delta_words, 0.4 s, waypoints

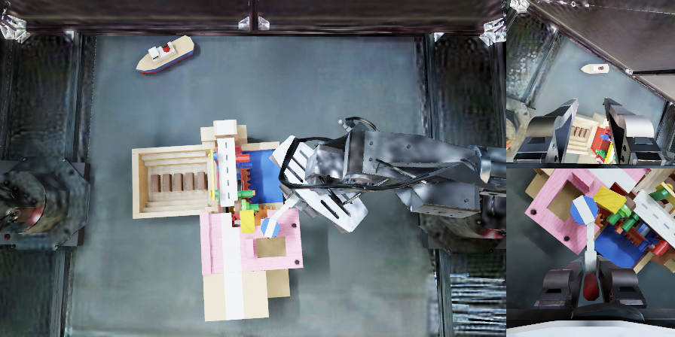R 73 499 12, -16 98 -15, -68 1 73, 13. L -358 304 199, 25 86 44, 82 -43 38, 32. Camera 699, 0 99 12, 100 0 0

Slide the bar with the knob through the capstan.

R right 7 down 1 near 5 tipright 2 close 13 L right 0 tipaway 0 open 1
